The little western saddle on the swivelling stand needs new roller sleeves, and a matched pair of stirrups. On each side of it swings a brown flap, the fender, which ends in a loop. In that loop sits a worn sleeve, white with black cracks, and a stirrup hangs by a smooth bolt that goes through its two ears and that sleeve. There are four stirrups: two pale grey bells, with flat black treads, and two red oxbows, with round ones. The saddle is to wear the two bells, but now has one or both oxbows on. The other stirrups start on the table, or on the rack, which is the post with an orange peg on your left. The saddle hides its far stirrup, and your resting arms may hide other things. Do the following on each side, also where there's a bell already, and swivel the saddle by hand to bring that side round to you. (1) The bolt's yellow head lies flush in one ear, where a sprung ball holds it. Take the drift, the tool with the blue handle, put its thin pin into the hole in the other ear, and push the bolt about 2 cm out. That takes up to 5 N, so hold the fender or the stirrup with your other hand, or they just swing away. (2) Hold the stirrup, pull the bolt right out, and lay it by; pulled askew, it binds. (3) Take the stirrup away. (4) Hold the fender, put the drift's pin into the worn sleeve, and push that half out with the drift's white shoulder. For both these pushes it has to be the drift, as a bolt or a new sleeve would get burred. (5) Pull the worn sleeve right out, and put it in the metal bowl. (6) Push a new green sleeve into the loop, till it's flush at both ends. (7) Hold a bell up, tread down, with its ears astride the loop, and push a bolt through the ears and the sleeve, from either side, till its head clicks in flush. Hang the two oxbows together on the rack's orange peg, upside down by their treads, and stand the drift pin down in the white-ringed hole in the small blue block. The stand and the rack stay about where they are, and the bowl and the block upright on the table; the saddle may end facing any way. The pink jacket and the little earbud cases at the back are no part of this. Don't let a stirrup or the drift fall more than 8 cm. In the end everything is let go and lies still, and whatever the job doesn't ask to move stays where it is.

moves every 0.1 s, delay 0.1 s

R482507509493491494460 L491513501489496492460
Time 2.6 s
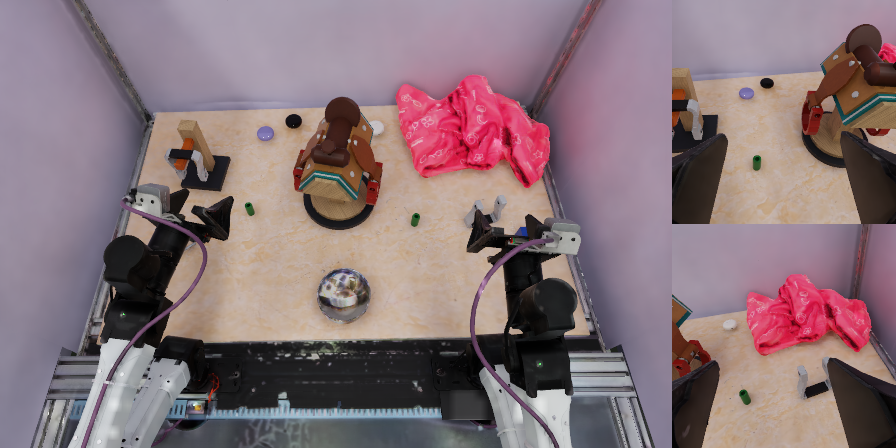C561 R573663347505488599599513496091 L436663358526491596595486473090

R465515518487481489460 L482526502478492484460
R450520525481473484460 L475536503469488476465
R445518526480469482460 L474536503465486472492
R444507523484467483460 L479534501465486469495
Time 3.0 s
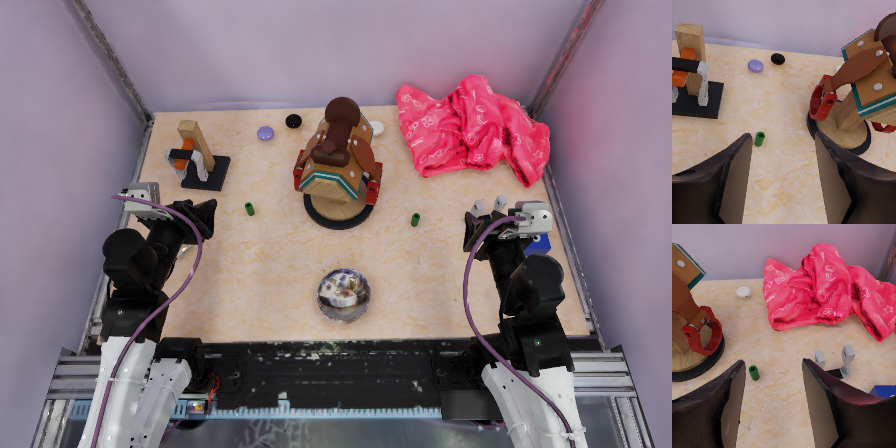C561 R563672354488506599599505512040 L429672359515508599594469488047

R442502522487464485467 L481532499466484468500
R440502522488462487487 L482532498468482467500
R438503522488460489500 L482531498469480467500
R436504521489459491500 L482529498471477468500
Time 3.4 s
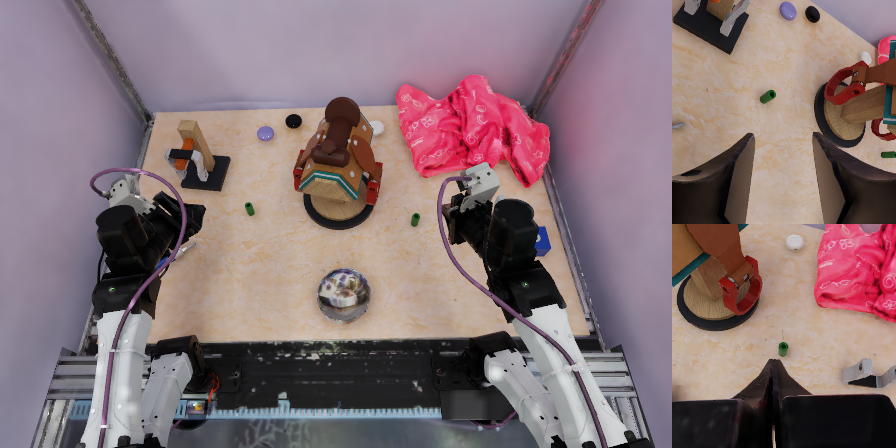C561 R545681364456536583588497548000 L420685361503543590577442525045

R435503520490458493500 L482528499473476468500
R453495511495469497500 L482526499474474469500
R472486503501480500500 L480524499475472470500
R488480496505489501500 L480522500476470471500
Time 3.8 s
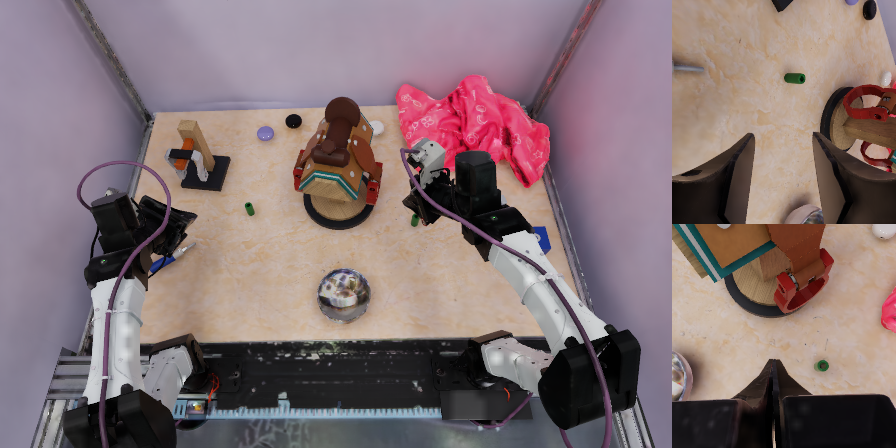C561 R530688371437550559569502572000 L413697361497568573547436561045

R493477497507493502500 L481521501477469472500
R495477499507496502500 L481523500477467473500
R496478500506497502500 L480522500478466475500
R497480501506498502500 L479521500478464476500
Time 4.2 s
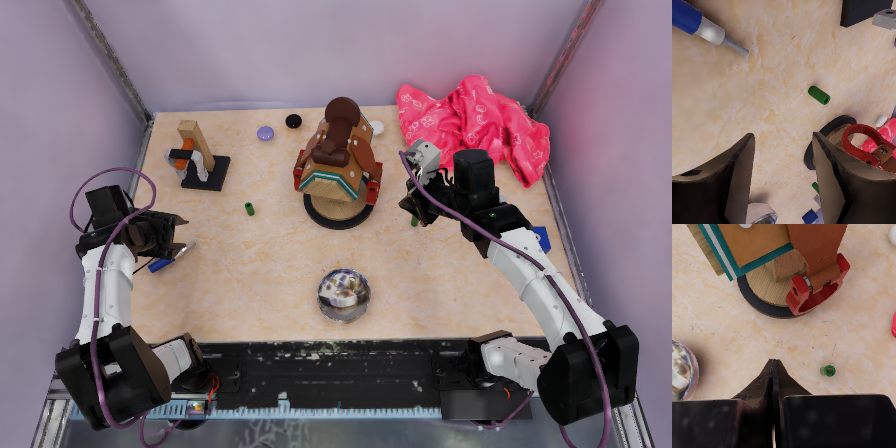C561 R529687370434549557566502575000 L407706361499584554512446584045

R498486501504499501500 L478522500477463477500
R499495500 L478523500476462478500
L477524500475461479500
R499502500 L478524499475461479500
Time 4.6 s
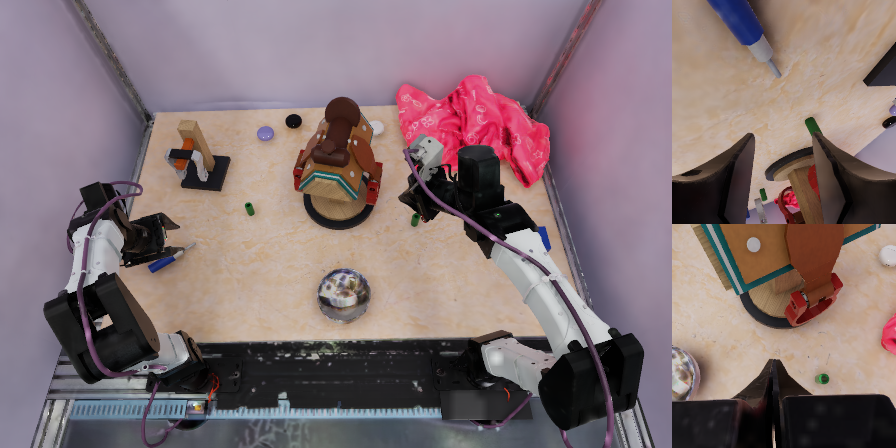C561 R529682370432545558565499576000 L401716362505594533471469591045

R500502500 L477524497474460480500
R500502501 L484514496481471486500
R501502501 L492505496488482492500
R501502501 L499496496494491497500
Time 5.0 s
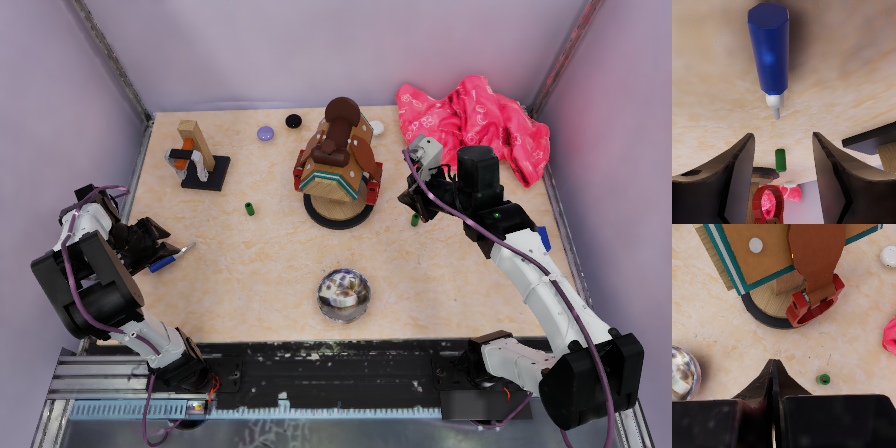C561 R528682370432545558564499577000 L394724363514598516439496579045

R501502501 L500493497497495499500
R501502501 L499493497497497499500
R501502501 L499493498
R501502501 L499493498
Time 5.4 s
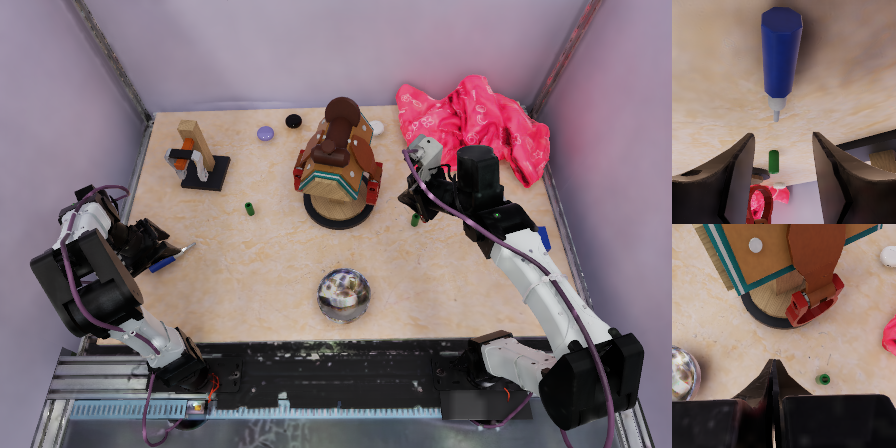C561 R528682370432545558564499576000 L394724362515598514435499576045

L500497498
L500499497
L500500498
hold
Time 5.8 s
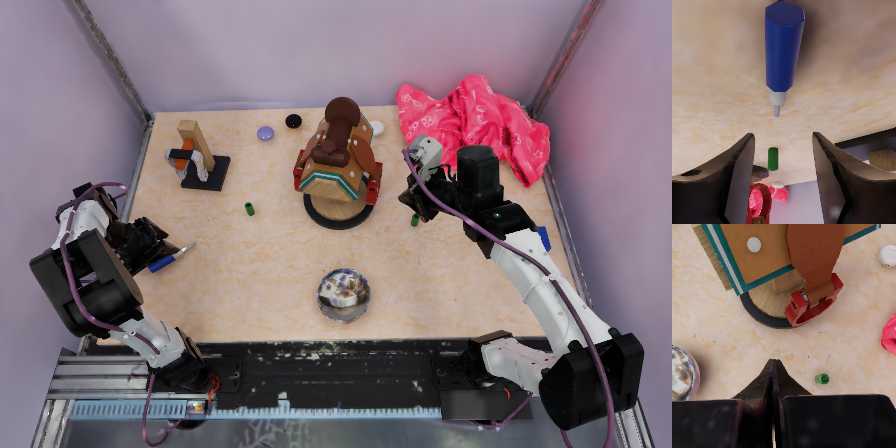C561 R529682370433546558565499576000 L394723362516598512435501576045

hold
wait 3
R492505508 L496505498502501502500
R485510516 L492512495503502503500
R478514523 L490517491503503504500
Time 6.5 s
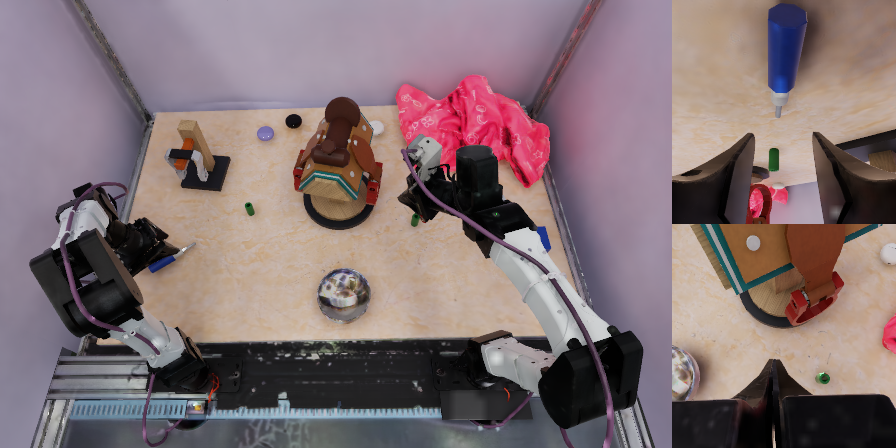C561 R527684371433548557564500577000 L393723362515598513434501575045

R475510528 L489523488503504505500
R475504531505501503500 L493517492503504504500
R475499533506502503500 L496511496503504504500
R474498534507502504500 L498512500503504503500
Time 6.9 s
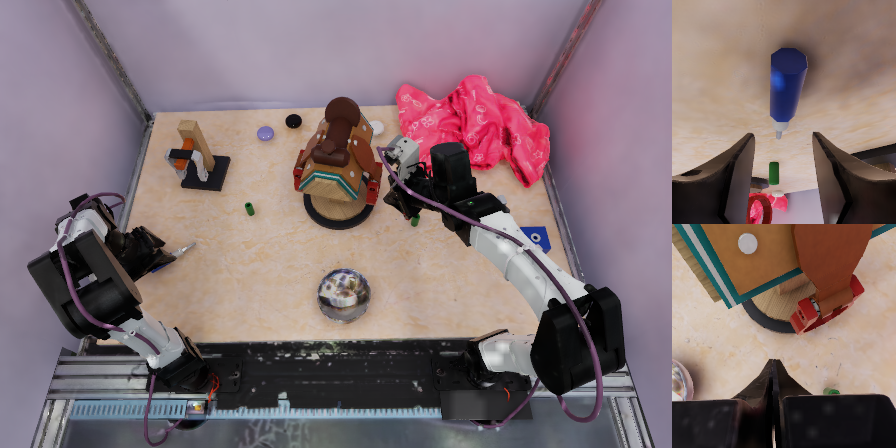C561 R520692377433551554563501577000 L390728359513598513434498575045

R474499533506502504500 L500519499502503502500
R481495525506502504500 L502525497501503501500
R489490517506502504500 L502530497
R495485510506501504500 L502525497
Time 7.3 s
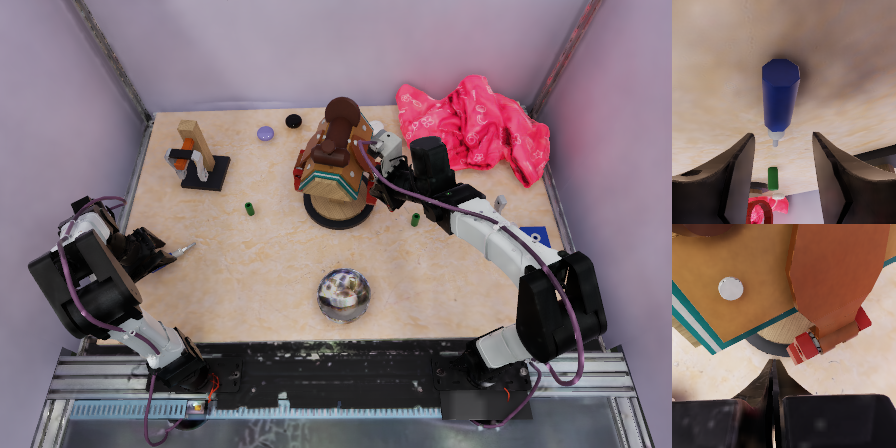C561 R514696383433551554563501577000 L390730359511598515435496576045

R496484508506501503500 L502520497
R496486506505501503500 L501513497
R497486506505501503500 L502511497
R497488504504500503500 L503511495
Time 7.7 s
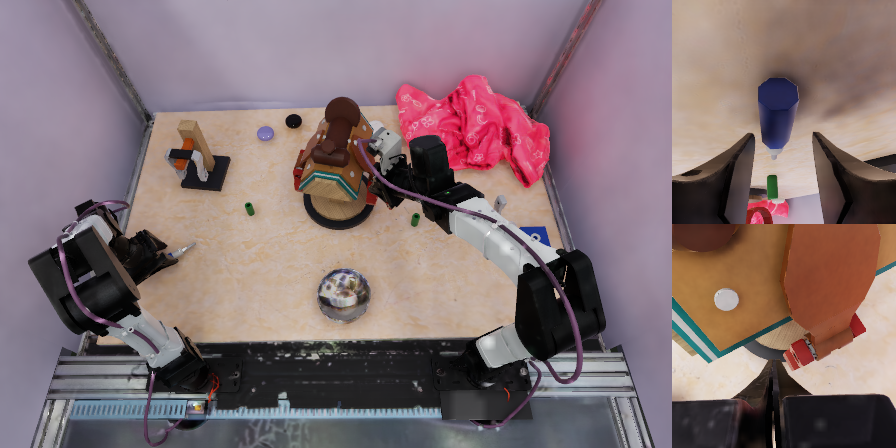C561 R514695385433549556564500577000 L390733360511598516435495576045

R498491502503500502500 L504511494
R499493501 L503510495
R499496500 L502506497
R500497499 L500502500
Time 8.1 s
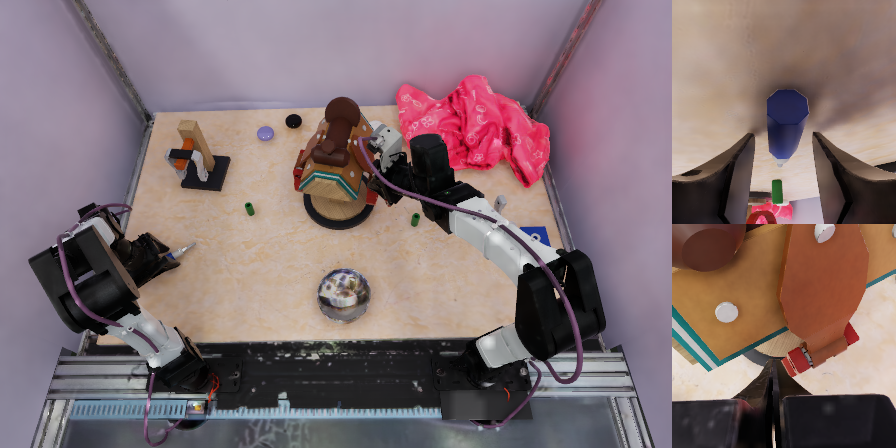C561 R513693386433546557564499576000 L391736359511598515436496577045

R500498499
R500498499
hold
hold
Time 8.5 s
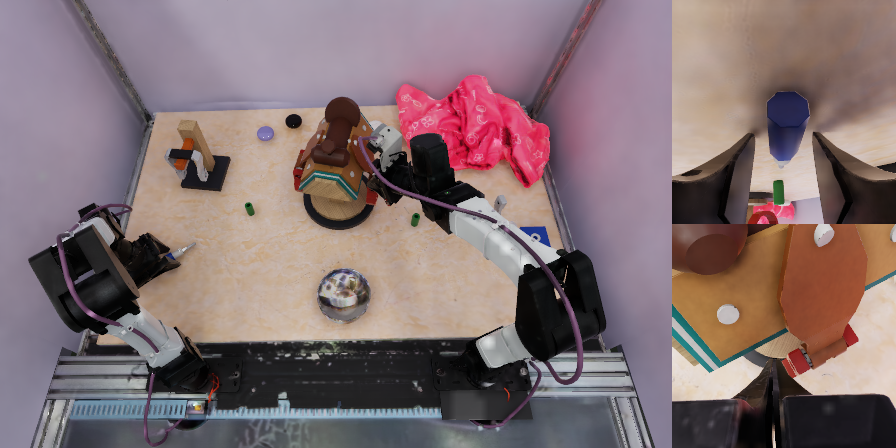C561 R513693386432546558564499576000 L391736359512598515437496577045

hold
hold
hold
R488501497499502500500 L500501500500500500465
R477501495499504500500 L500502500500500500465
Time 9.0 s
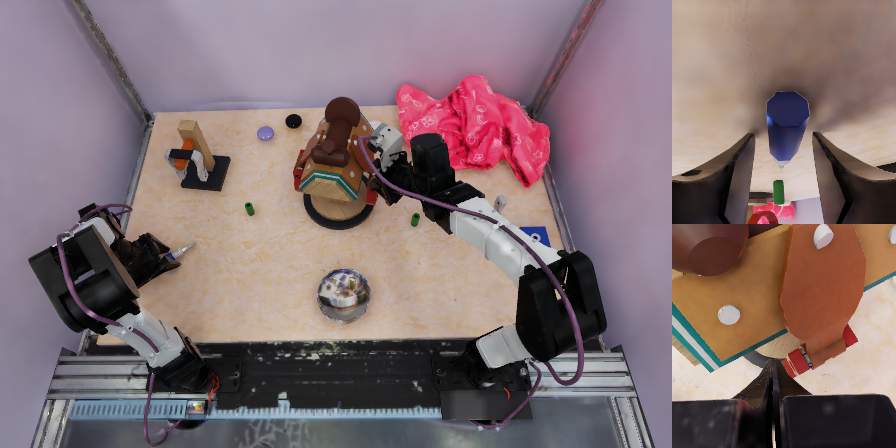C561 R513692386432546558564499576000 L391736359512598515437496578039

R467501491499509500500 L500502500500500500475
R466502490499515500500 L500502500500500500488
R465503494499521501500 L500502500500500500488
R463503497499526502500 L500502500500500500488
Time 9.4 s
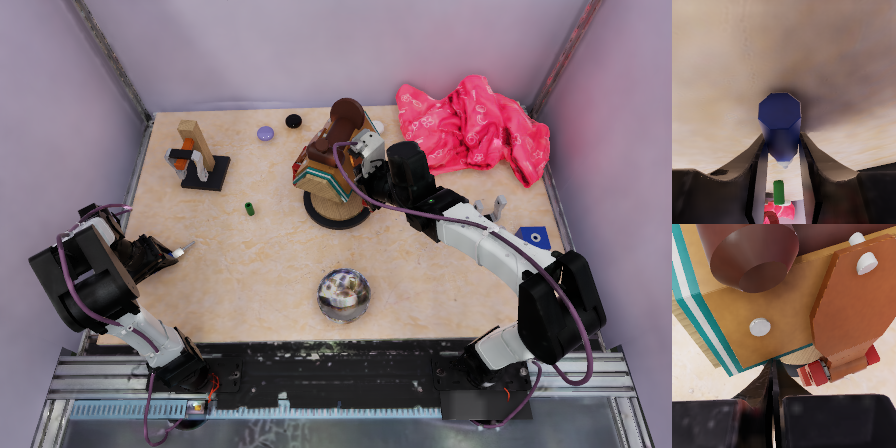C561 R504691381437547562569498572000 L391736359512598515437496578022

R464504505499530502500 L500499500
R465504513500533503500 L500496500
R468505520500534503500 L500494500
R473505525500536502500 L500491500
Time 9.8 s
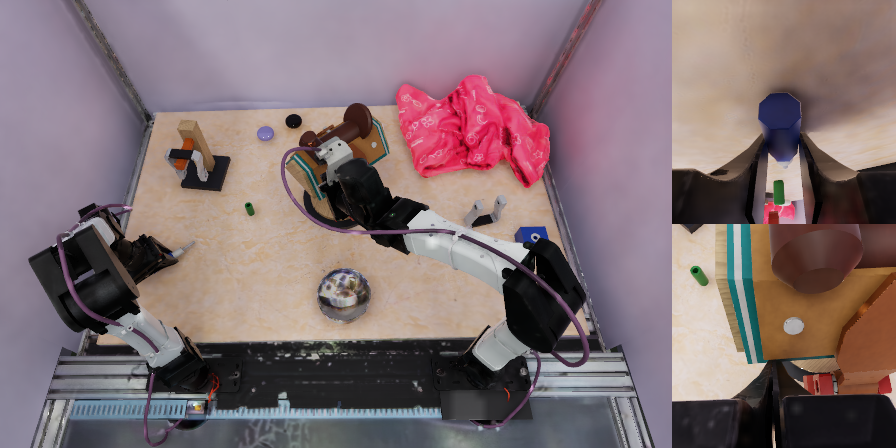C561 R489691378451547573583499556000 L391736359512598515437496578022

R480506528500534501500 L506474501
R486506528500532500500 L512457503501500501490
R494506525500528500500 L528446509508507508490
R499507523500525499500 L542439517517513515490
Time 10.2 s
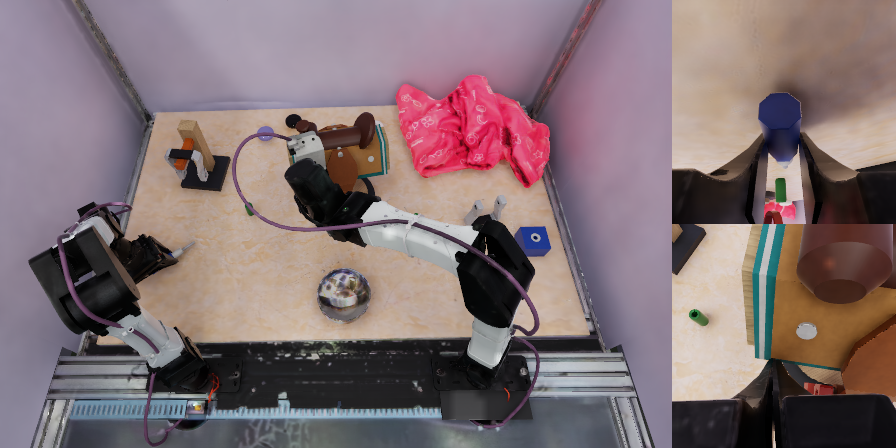C561 R478691383470547583594501533000 L392733358511598514438496578022

R506508517501519498500 L556444521525518520490
R511509512501514497500 L560456518527519520490
R514509508501510496500 L556465520531517519490
R514510508501508495500 L552467527535516517490
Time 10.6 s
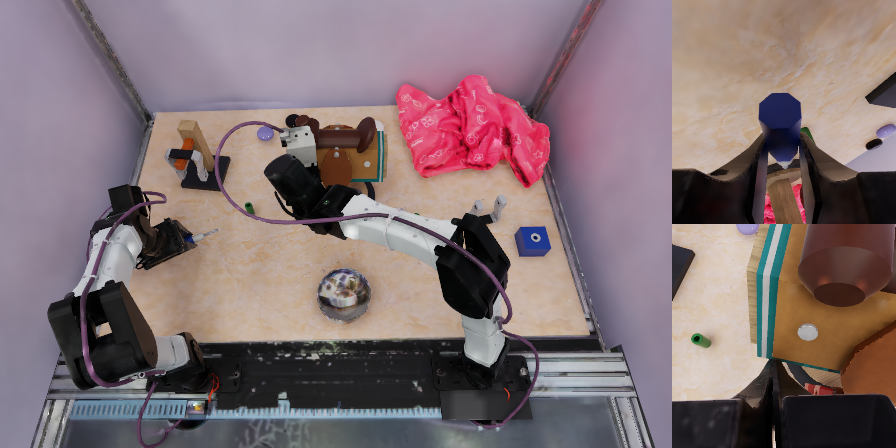C561 R475691386479546586598504521000 L410718362498594534461468586022

R513510508500507495500 L552466532540515514490
R513510508500507495500 L554463536544514511490
R511510491500506495500 L556461539548514506490
R510510475500505495500 L558458541551513502490
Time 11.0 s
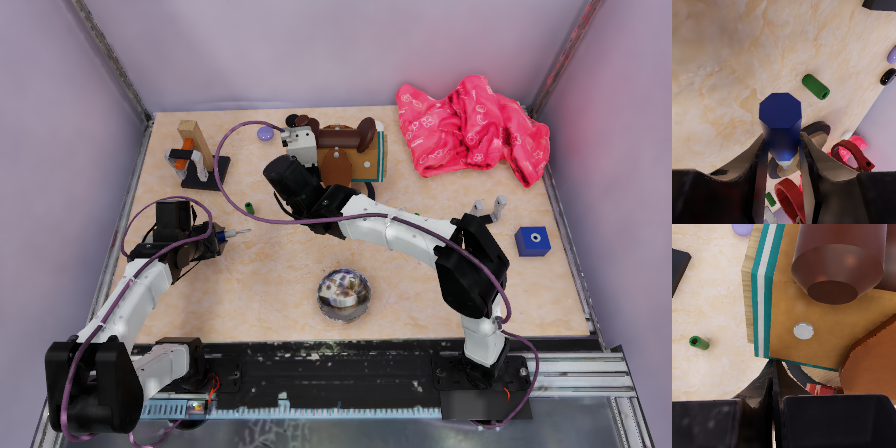C561 R476691387483546587598503518000 L432715366498576564491436576022

R513510461499506503521 L560456543553512495490
R517514450497506510521 L563452544555513490490
R527512454496509524518 L558450541548509488490
R533506466496513536500 L554448537541507488490
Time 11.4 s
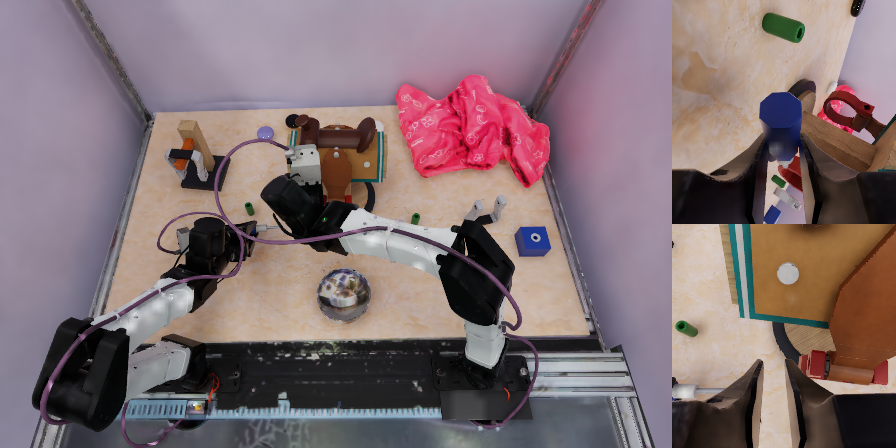C561 R481696375488547587599506511020 L448718372509553584500415553022

R535505477497515545500 L550446529534505489490
R533507483497516549500 L542442525528501489490
R531510489496516551500 L525446520522499491490
R529511492496514553500 L515453517517498492490
